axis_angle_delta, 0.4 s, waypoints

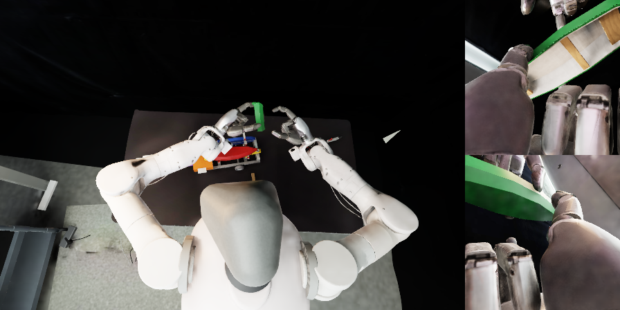R 485 -96 355, 0 99 16, -100 0 -3, 73, tips -52 -57 196, -51 -145 200, -20 -80 98, 0 -81 92, 18 -88 81. L 497 -33 369, 0 -100 -1, 100 0 0, 54, tips -47 67 193, -47 136 199, -16 79 100, 3 80 94, 21 85 83. Camera 67 45 1156, 34 1 -94, 4 -100 0

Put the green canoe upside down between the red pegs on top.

right position: 0.0 0.0 0.1; rotation: 0.12 0.29 0.95 0.4; gripper: 7.2; thumb: 0.0 0.0 0.0
left position: -1.0 -1.6 1.1; rotation: -0.73 0.12 -0.67 3.1; gripper: 4.1; thumb: 0.0 0.0 0.0; middle: 0.0 0.0 0.0
